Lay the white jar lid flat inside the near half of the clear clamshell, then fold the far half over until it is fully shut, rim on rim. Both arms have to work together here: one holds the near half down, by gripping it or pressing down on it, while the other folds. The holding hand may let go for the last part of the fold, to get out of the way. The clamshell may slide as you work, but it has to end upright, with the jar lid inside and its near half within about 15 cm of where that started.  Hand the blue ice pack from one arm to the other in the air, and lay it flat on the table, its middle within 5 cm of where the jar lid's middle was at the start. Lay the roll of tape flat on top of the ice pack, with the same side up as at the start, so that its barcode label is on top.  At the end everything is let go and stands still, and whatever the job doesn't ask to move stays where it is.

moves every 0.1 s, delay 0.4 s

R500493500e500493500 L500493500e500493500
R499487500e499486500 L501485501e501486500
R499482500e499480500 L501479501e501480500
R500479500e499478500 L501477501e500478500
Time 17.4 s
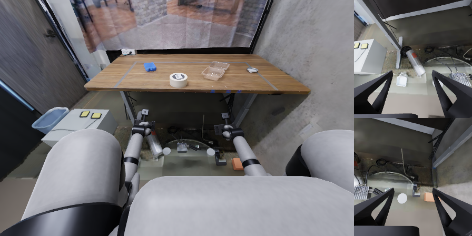C546 R580659381511567573598481502089e570602265 L441652385488563576598518500089e451602266

R500479499e500478500 L501477501e500478500
R499479499e500478500 L501477501e500478500
R500479500e499478500 L501477501e500478500
R499479500e499478501 L500477501e500478500
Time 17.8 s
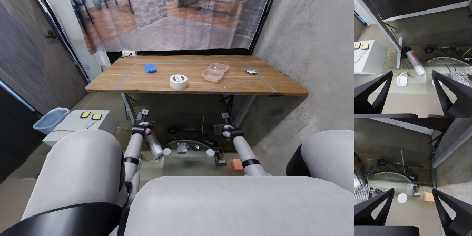C546 R583658383511567573598481503089e573602267 L444651386488563576598518500089e455602267

R499479500e499478500 L500477501e500478500
R500479500e499478500 L501477501e501478500
R500479500e500478500 L501477501e501478500
R499478500e500478500 L501477501e500478500
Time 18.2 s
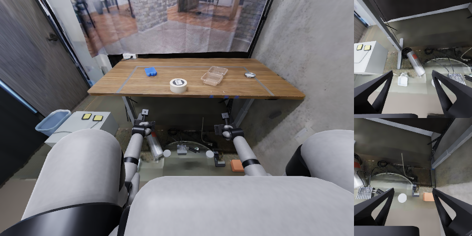C545 R585658383510567573598481503089e576603266 L446652385488563576598518501089e457602266

R500478500e500478500 L501477500e500478500
R499479500e499478500 L500477501e500478500
R499479500e499478500 L500477501e501478500
R499479499e499478500 L501477501e501478500
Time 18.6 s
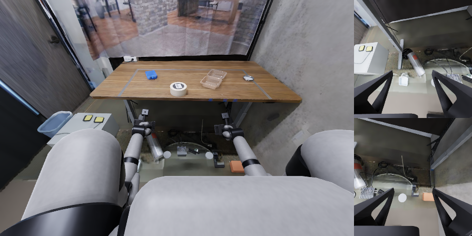C545 R583657383511567573598481502089e574602267 L444651386488563576598518500089e455601267

R500479499e499478500 L501477501e500478500
R500479500e499478500 L501477500e500478500
R500479500e500478501 L501477500e500478500
R500479500e500478500 L501477501e500478500
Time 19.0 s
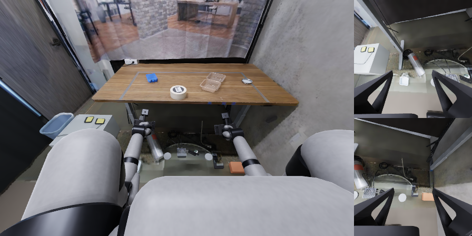C546 R583659383511567573598481503089e574603267 L444652386488563576598518500089e455603267

R500479500e500478500 L500477501e500478500
R499479500e499478500 L500477501e501478500
R499478500e499478500 L501477501e501478500
R500478500e499478500 L501477501e500478500
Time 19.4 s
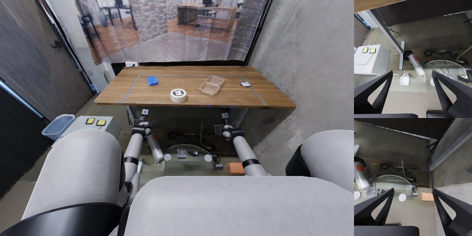C545 R583661387511567573598481503089e574605271 L444654390488563576598518501089e455605271

R500479500e500478500 L501477501e500478500
R499479499e500478500 L501476501e500478500
R500480499e499478500 L501477501e501478500
R499487500e499485500 L500485501e501485500
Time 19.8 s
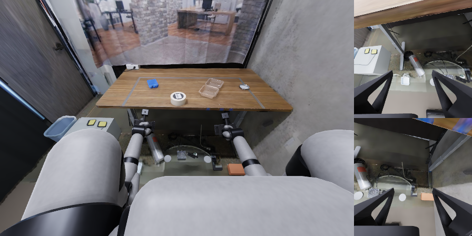C545 R585655385511567573598481502089e575600268 L446649388488563576598518500089e457600269

R499493500e499492501 L501491501e500492500
R500498500e500498500 L501497500e500498500
Re500499500 Le500499500
Re500500500 Le500500500
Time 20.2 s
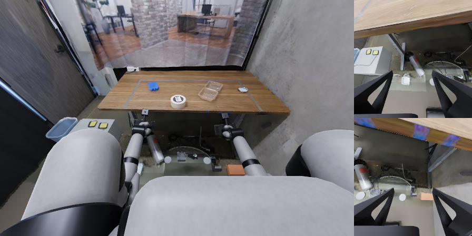C545 R585658381511567573598481502089e575604265 L446652385488563576598518500089e456603266

hold
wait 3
R502497499 L503497498500503500500
R504495499 L507495495500505501500
R508490499499499501500 L515490491500511501500
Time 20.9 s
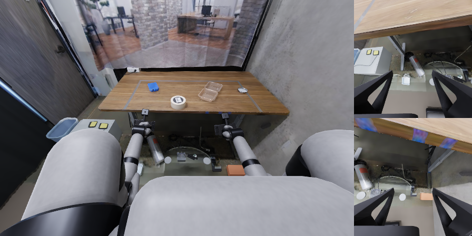C545 R585660381511567573598481502089e575604265 L446653385488563576598518500089e456604265

R513486498 L521491485499515501500
R518484497498499502500 L522491481499517503500
R516484496498499502500 L524490480499518503500
R516484497498499502500 L525490479499519502500
